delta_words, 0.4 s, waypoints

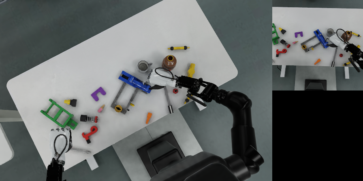R 62 1333 167, -63 53 -56, -77 -34 55, 30, tips -67 132 180, -67 177 195, -65 125 143, -84 131 131, -103 137 120. L -292 1140 -76, 31 93 21, -14 -17 98, 0, tips 39 123 193, 42 158 206, 45 124 155, 66 127 146, 87 134 139. Camera 1395, 0 99 11, 100 0 0

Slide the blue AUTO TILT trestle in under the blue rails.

R left 6 up 2 away 2 tipaway 0 open 6t500500500i500499500 L left 1 tipaway 0t500500500
